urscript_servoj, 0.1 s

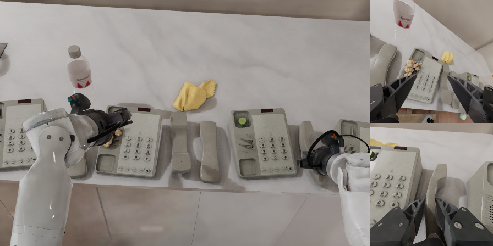R joints -64 -59 88 -61 13 36 26, 597 -394 31, 72 11 -68, 15 -99 0, 19. L joints 61 -79 -84 -97 -83 58 53, 582 140 172, 70 -29 -65, 9 -87 48, 66. Camera 24 16 862, 63 -5 -77, -3 -100 5
servoj([-1.1091, -1.0275, 1.5351, -1.0681, 0.2198, 0.6269, 0.4468]) # right
rq_move(190) # right
servoj([1.0732, -1.3761, -1.4685, -1.6924, -1.4445, 1.0086, 0.9282]) # left
rq_move(34) # left

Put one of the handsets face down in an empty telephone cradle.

servoj([-1.1229, -1.0133, 1.5559, -1.1679, 0.2350, 0.7191, 0.4460]) # right
rq_move(255) # right
servoj([1.0502, -1.3460, -1.4371, -1.6787, -1.4912, 0.9838, 0.9583]) # left
rq_move(35) # left
